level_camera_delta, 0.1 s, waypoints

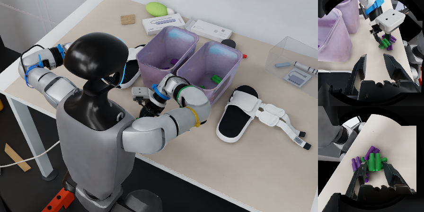R -57 901 764, -57 79 -24, -10 22 97, 39. L -127 816 866, 73 58 -36, -44 -1 -90, 41. Camera 929, 0 74 68, 100 0 0

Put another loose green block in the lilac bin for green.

R502502500500499499499 L500500500500500500501
